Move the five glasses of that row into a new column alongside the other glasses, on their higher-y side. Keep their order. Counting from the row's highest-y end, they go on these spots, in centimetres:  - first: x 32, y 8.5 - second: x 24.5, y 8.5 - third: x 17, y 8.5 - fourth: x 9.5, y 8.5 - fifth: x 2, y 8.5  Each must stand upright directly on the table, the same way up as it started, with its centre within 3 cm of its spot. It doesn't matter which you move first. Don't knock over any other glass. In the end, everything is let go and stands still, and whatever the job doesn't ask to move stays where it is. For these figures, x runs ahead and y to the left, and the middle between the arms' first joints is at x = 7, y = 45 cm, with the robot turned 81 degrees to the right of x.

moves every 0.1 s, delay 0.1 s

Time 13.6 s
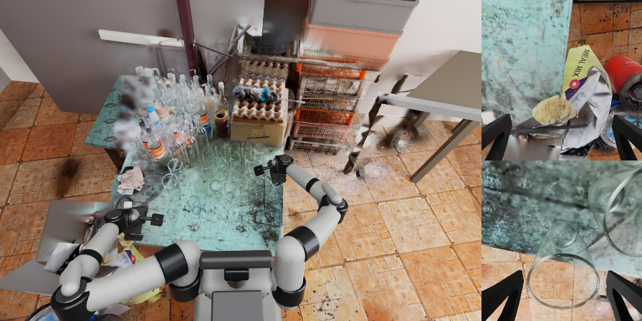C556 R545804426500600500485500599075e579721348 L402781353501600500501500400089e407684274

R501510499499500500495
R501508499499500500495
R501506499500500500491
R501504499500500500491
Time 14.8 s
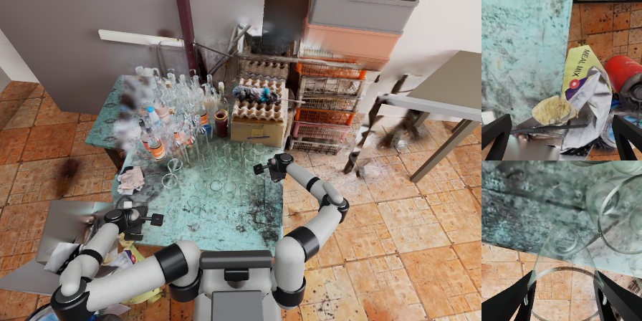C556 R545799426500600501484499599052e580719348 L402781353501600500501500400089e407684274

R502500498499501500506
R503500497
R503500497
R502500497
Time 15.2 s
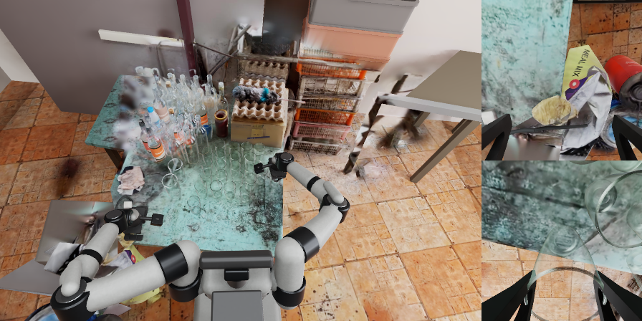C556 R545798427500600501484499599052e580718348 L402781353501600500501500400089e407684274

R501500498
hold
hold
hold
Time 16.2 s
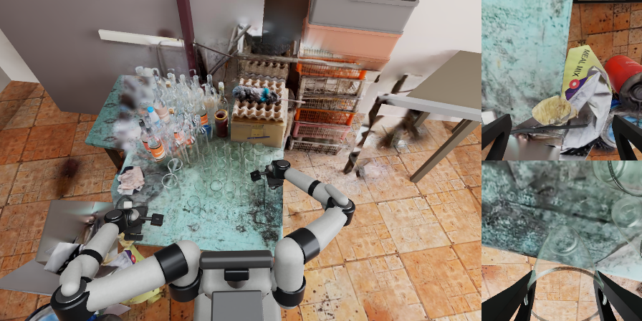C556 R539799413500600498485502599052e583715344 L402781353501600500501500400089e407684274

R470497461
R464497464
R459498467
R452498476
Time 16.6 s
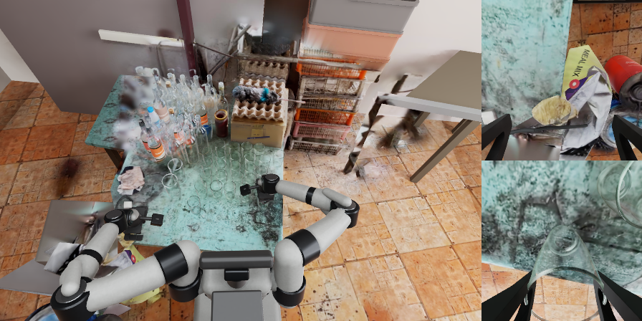C556 R527799396500600498486502599052e584713343 L402781353501600500501500400089e407684274

R444498481
R439499491
R437500496
R437500502
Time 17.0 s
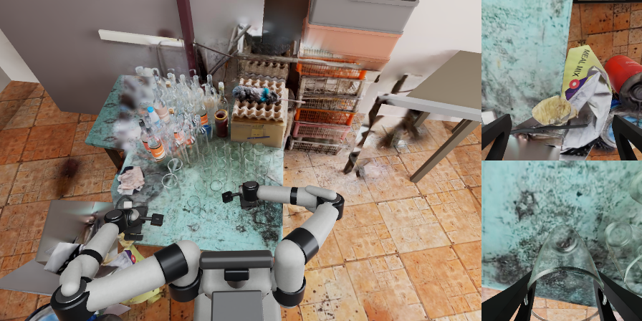C556 R507798388501600499486501599052e574717350 L402781353501600500501500400089e407684274

R438499506
R438499508
R439500507
R447502507
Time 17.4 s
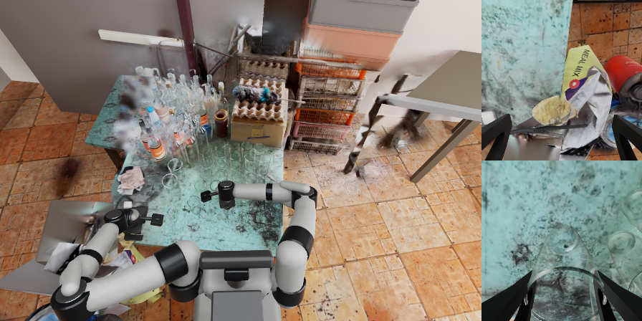C556 R484798390501600500486500599052e555723359 L402781353501600500501500400089e407684274

R455504506
R468509504
R476512503
R484513502
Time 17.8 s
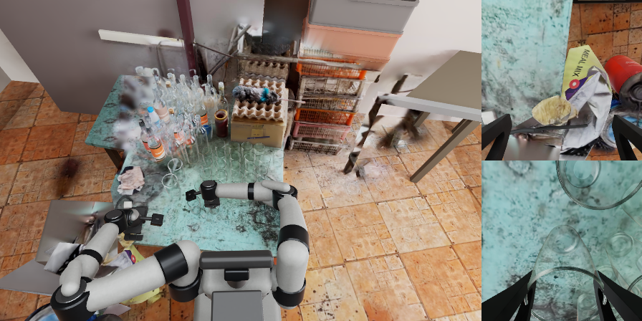C556 R469801392500600500486500599052e541726361 L402781353501600500501500400089e407684274

R490513502
R494512501
R496510502
R496508502
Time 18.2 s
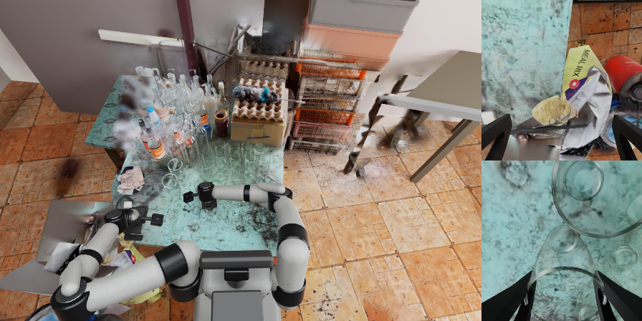C556 R467805392500600499486501599052e537729361 L402781353501600500501500400089e407684274

R496506502e495499500
R496504502e495497500
R497502501
R498501501
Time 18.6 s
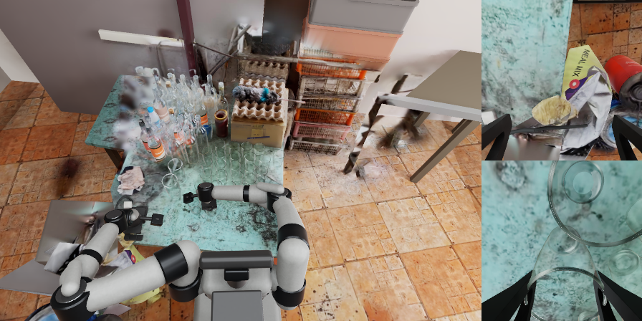C556 R466807392500600499486501599051e537730361 L402781353501600500501500400089e407684274

R498502501
R498502501
R499502500
hold
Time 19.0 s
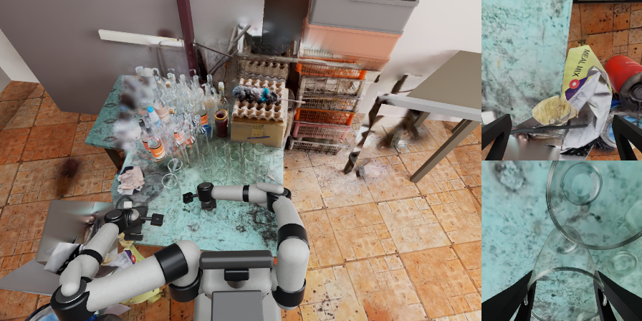C556 R466807392500600500486500599051e536730361 L402781353501600500501500400089e407684274

hold
R500501501500500499524
R500501501500500499524
R499499500500500500515
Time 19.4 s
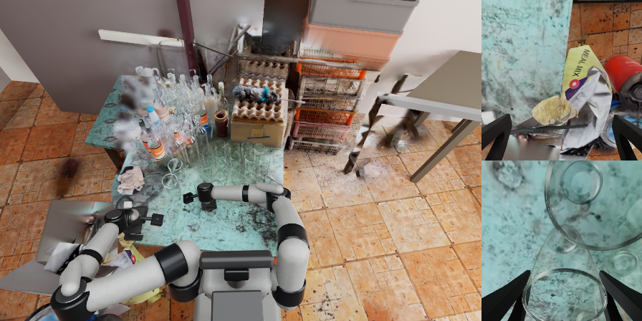C556 R466808392501600500485500599066e536729361 L402781353501600500501500400089e407684274

R498498499
hold
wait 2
R499487500
R499474500
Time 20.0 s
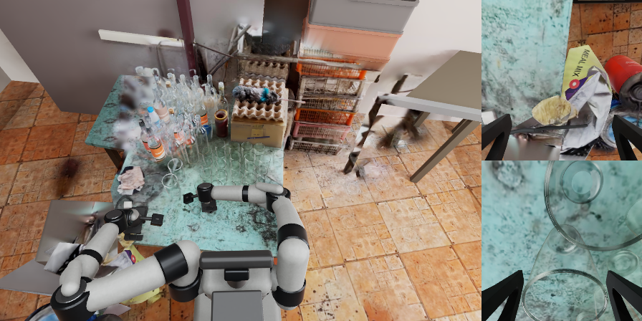C556 R466808392501600500485500599074e536730361 L402781353501600500501500400089e407684274

R507461506
R517458512
R535473523500504499500
R546489531500504500500
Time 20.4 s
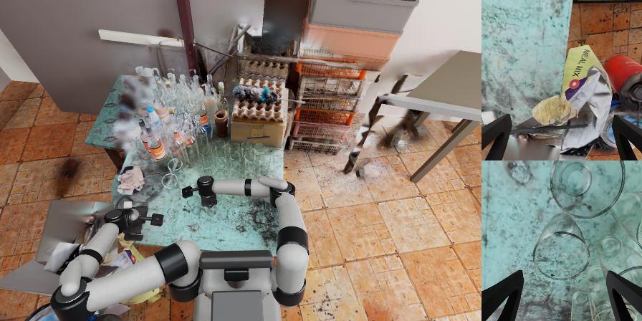C556 R468793395500600501484499599074e540720361 L402781353501600500501500400089e407684274

R554500533500506499495
R555501533500508499495
R551500533499508499500
R552499535500509499500
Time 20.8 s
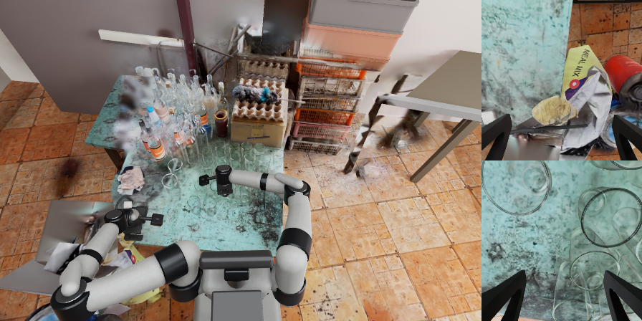C556 R486792407500600500491500600070e551716360 L402781353501600500501500400089e407684274

R553499535500509499500
R551499533500509500500
R552500533500509500500
R552501532500509500500
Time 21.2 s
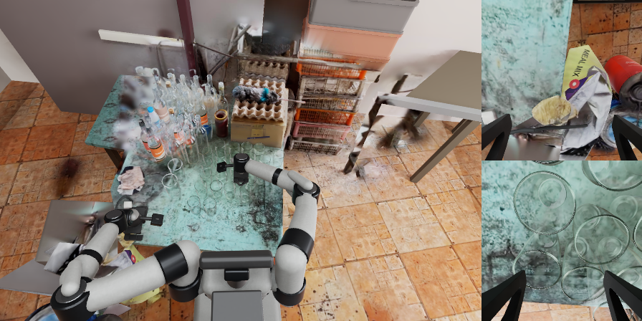C556 R505791421500600500503500600070e557715358 L402781353501600500501500400089e407684274

R548502528499509499500
R543503525499509499500
R532504519499507500500
R525506515500505500500
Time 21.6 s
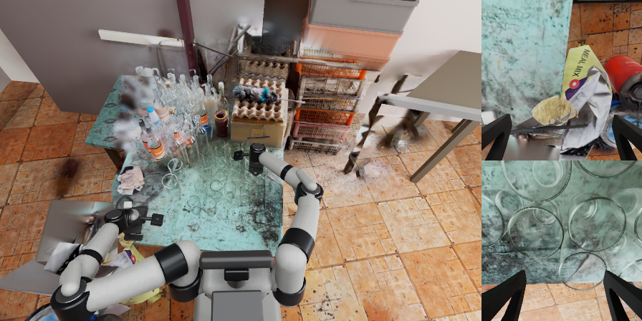C556 R523791434501600501515499599070e559715358 L402781353501600500501500400089e407684274

R514510509499503500500
R510512506499503500500
R504513502
R502512500
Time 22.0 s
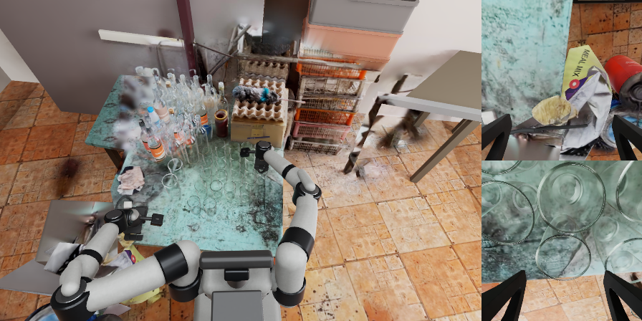C556 R529794438501600500520499598070e558717359 L402781353501600500501500400089e407684274

R500508500
R502503502
R502500502
R502500502
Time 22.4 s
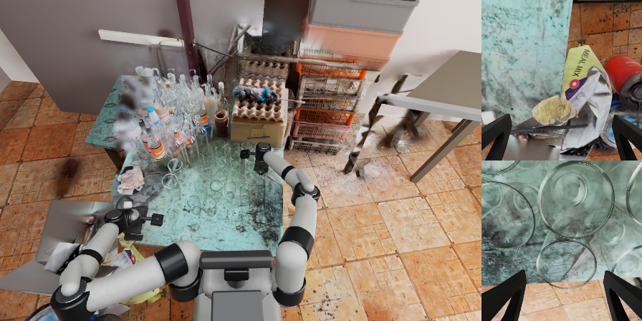C556 R529797437500600499520501598070e558719359 L402781353501600500501500400089e407684274

R502500502
R502500501
hold
hold
hold
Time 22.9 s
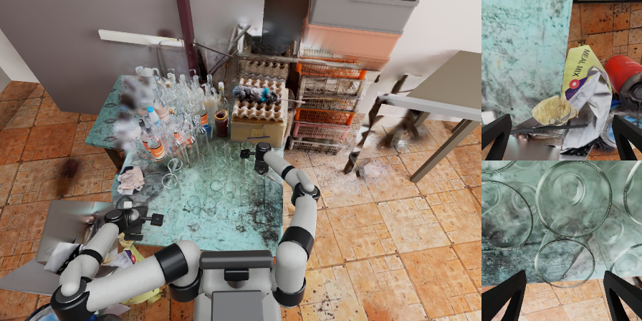C556 R529797438501600500520500598070e558719359 L402781353501600500501500400089e407684274

R500509500
R500517500
R500521499
R499519499
R498513500
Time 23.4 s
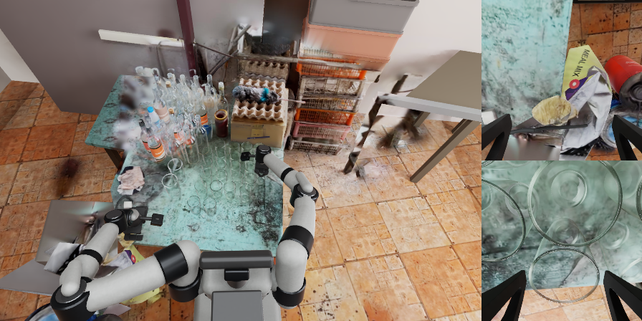C556 R530803438501600500520500598070e557722360 L402781353501600500501500400089e407684274

R499511499
R499508500500500500495
R499506500500500500495
R499503500500500500491
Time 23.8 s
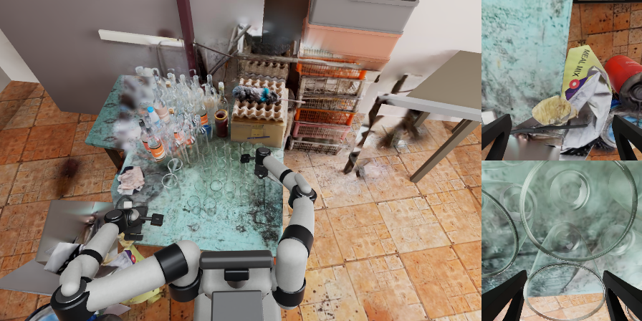C556 R530807438501600500520500598066e556724360 L402781353501600500501500400089e407684274

R499502500500499500491
R500499500500500500491
R500497500500500500491
R500490500500500500491
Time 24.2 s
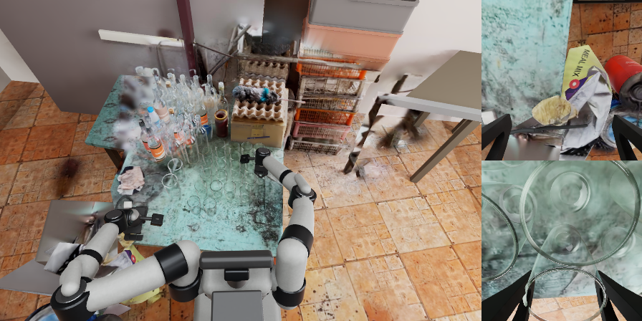C556 R529807438501600500520500598053e556724360 L402781353501600500501500400089e407684274

R500483500500500500491
R501476500500500500495
R502472500500501500495
R503482500500501500495
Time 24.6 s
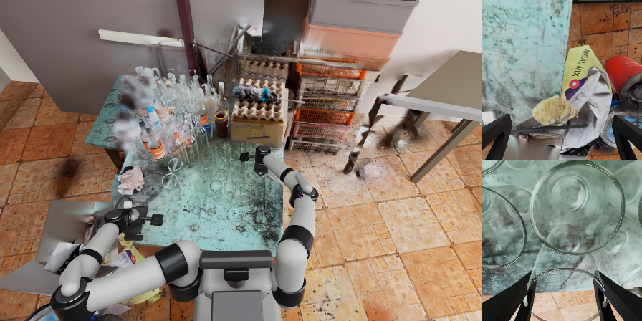C556 R529802438500600501519499598051e557722360 L402781353501600500501500400089e407684274

R502493499499501500506
R501499497
R500499497
R501499498
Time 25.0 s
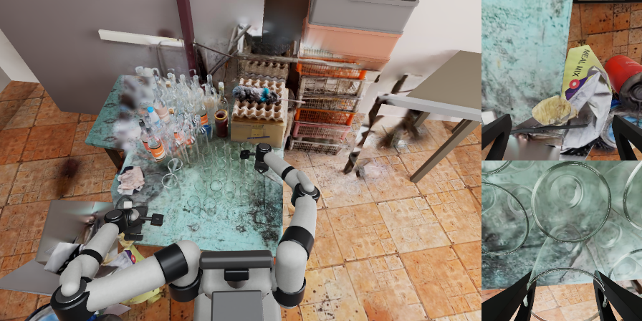C556 R529798438500600501519499598051e558720359 L402781353501600500501500400089e407684274

R501499498
hold
hold
hold
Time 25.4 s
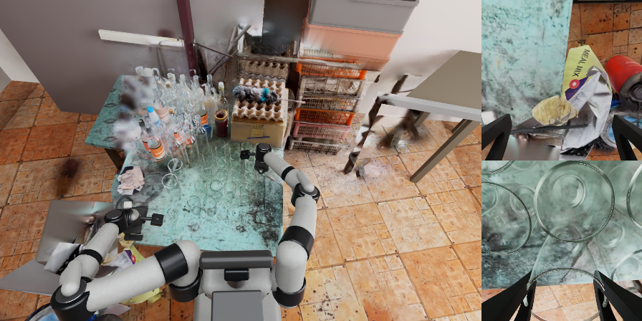C556 R529799438500600500519500598051e558720359 L402781353501600500501500400089e407684274

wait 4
R508500490
R516500479500499499500
R522500465501498499500
R523499456502498499500
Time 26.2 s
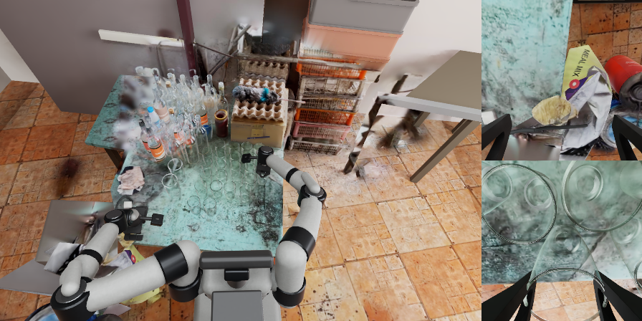C556 R532799431500600498518502598051e565718356 L402781353501600500501500400089e407684274

R511498450501497500500
R500498449501497500500
R485497451502495500500
R476498453502494500500
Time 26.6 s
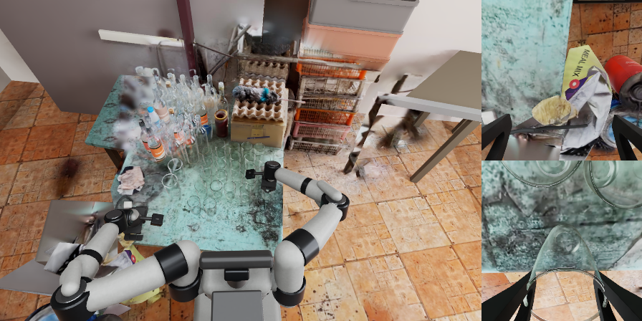C556 R534799409500600498513502599051e579713347 L402781353501600500501500400089e407684274

R466498460501495500500
R459499466501495500500
R449499477502494500500
R439501482501493501500
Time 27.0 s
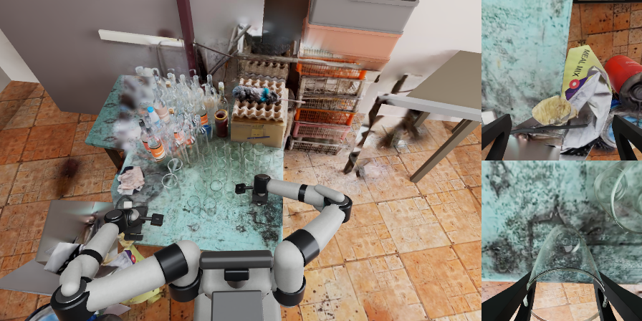C556 R522798393501600499507501600051e579713347 L402781353501600500501500400089e407684274

R437502491500494502500
R436500498500494502500
R446502505501496501500
R452505504501497501500
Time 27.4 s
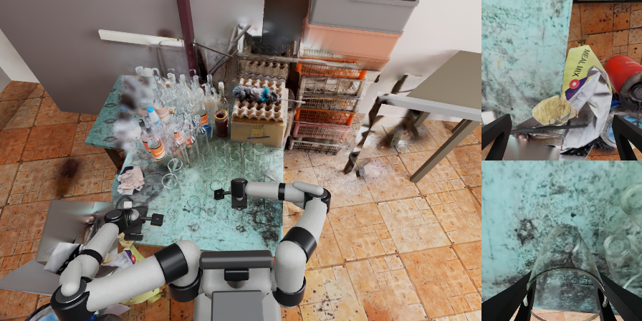C556 R499798389501600499500501600051e565719355 L402781353501600500501500400089e407684274

R465509504
R473512502
R483513502
R489514503
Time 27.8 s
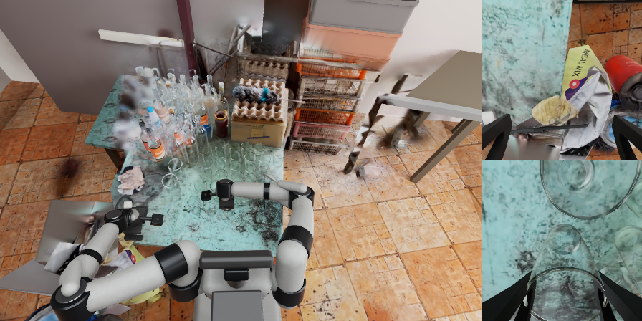C556 R487802389501600499498501600051e554724359 L402781353501600500501500400089e407684274

R494512502e493502501
R496511501e495500501
R496507500
R495504504
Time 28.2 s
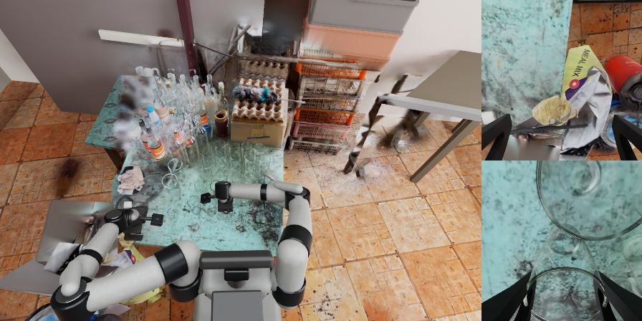C556 R486807389501600498499502600051e552726360 L402781353501600500501500400089e407684274

R495503502
R495501502
R495501502
R496501502
R496501502
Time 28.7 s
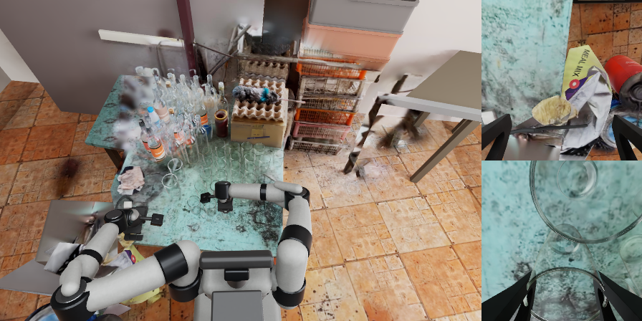C556 R485807389501600499499501600051e552726360 L402781353501600500501500400089e407684274

R497501501
R498500501
hold
hold
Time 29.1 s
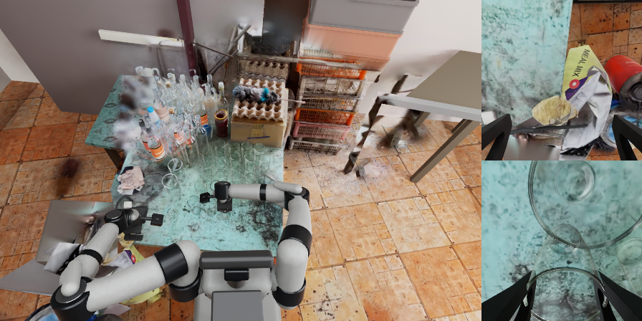C556 R485807390501600500498500600051e552726360 L402781353501600500501500400089e407684274

hold
R500500500500500500524
R500500500500500500524
R500500500500500500515
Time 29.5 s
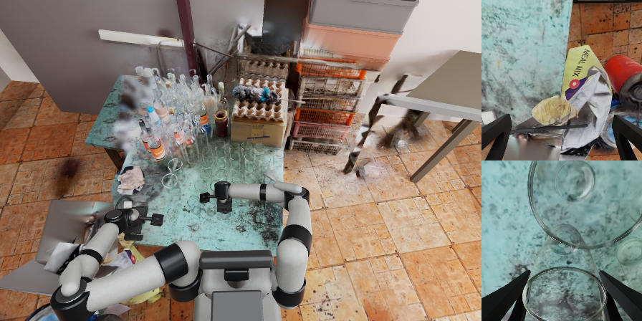C556 R485807390500600500498500600066e552726360 L402781353501600500501500400089e407684274

hold
hold
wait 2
R500488500
R500476500
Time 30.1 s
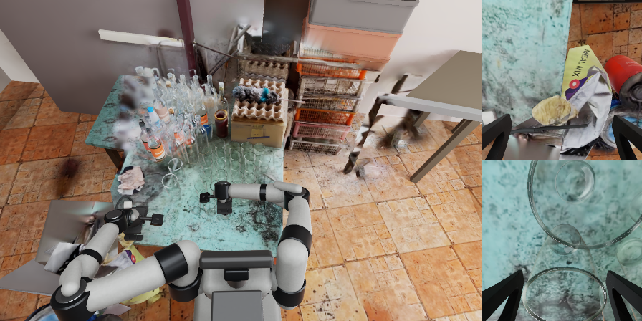C556 R484807390500600500498500600074e552725360 L402781353501600500501500400089e407684274

R500459500
R504451500
R519468519501506501500
R533489535503511503500
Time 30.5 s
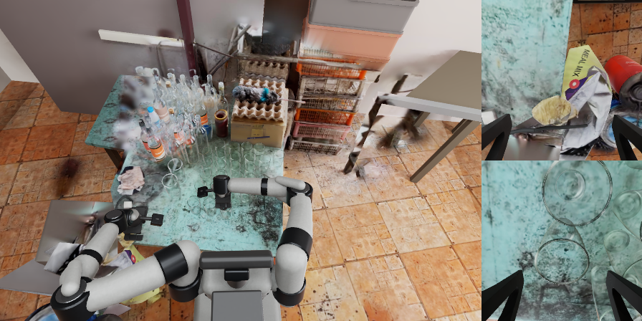C556 R484792392498600501498499600074e553718359 L402781353501600500501500400089e407684274

R543503542502515504500
R541505541502516505500e521501493
R537501543504517507500e518503494
R537500541504517507500
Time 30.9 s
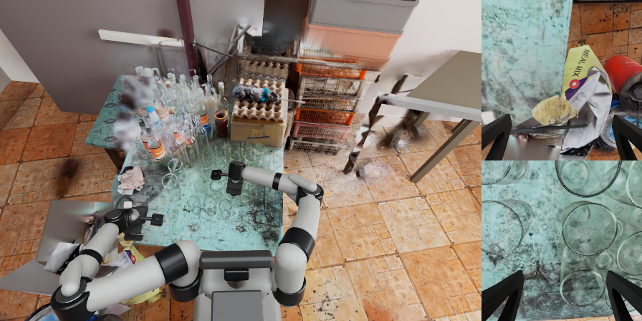C556 R497791409492599506518495598074e561717358 L402781353501600500501500400089e407684274

R537502542505518507500
R538505539504519507500
R537505538503519508500
R536504539504519509500
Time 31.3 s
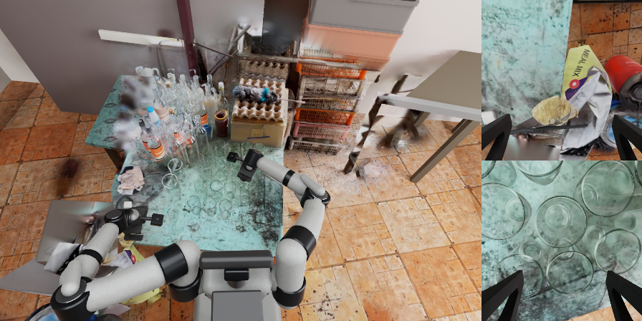C556 R510790428483597517544491590074e566721357 L402781353501600500501500400089e407684274

R536504539504519509500
R535505538503519508500
R530505534503518507500
R519503530504516508500
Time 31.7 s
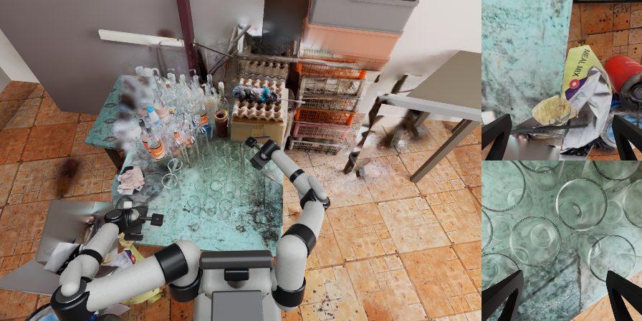C556 R525790444479594528566493575074e567726357 L402781353501600500501500400089e407684274

R514505524504515508500
R513509518504515507500
R507513511503513506500
R503515506502512506500
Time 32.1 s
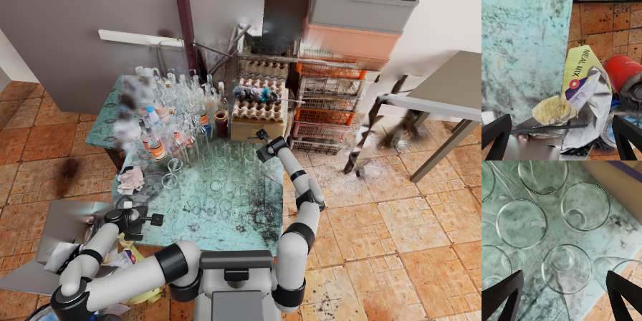C556 R534791456477588541584496555074e564732358 L402781353501600500501500400089e407684274

R498514502501506504500
R497512499
R497506499
R498502499
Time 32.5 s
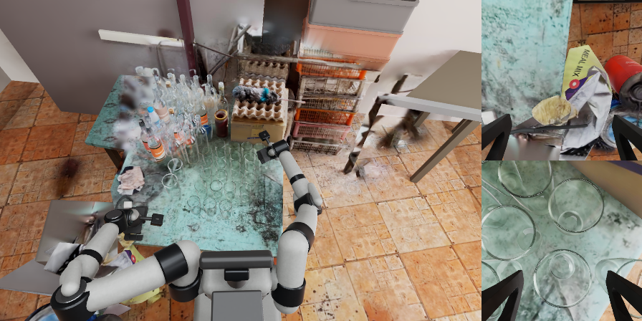C556 R534796458477587544588499548074e564737358 L402781353501600500501500400089e407684274

R498501499
R498501499
R498501499
hold
hold
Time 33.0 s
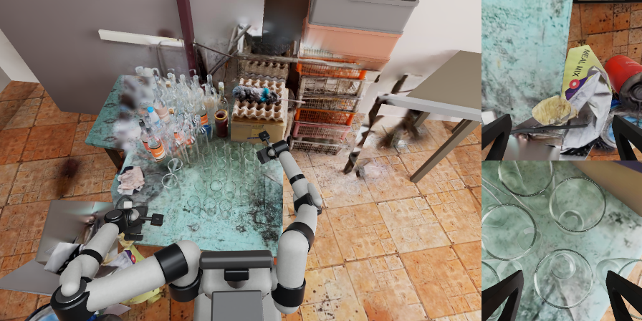C556 R534796458477587544588499548074e563738358 L402781353501600500501500400089e407684274

hold
R500508500
R500516499
R501521497
R501521498
R501514500
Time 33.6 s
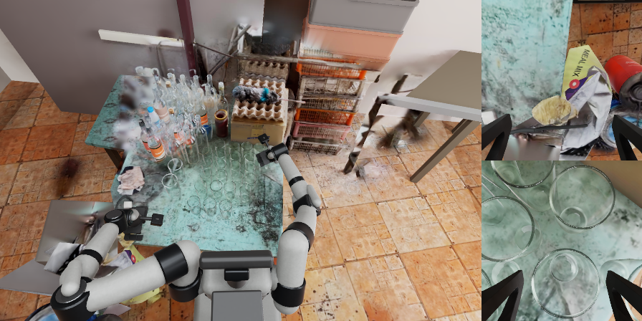C556 R534802457477587544588499548074e563740358 L402781353501600500501500400089e407684274

R499510500
R499507500500501500495
R500507499500501500495
R500504499500500501491
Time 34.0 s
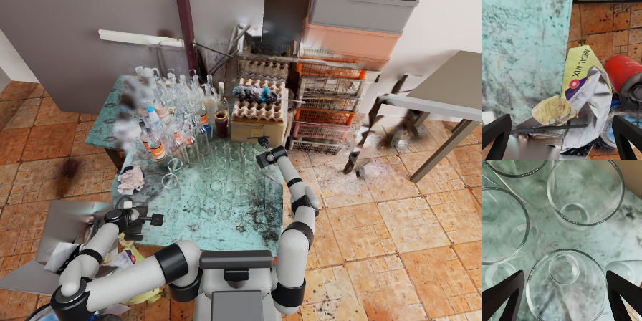C556 R533806457477587544588499548071e562741358 L402781353501600500501500400089e407684274

R502502500500500500491
R502498501500500500491
R503496501500501500491
R502488501500501500491
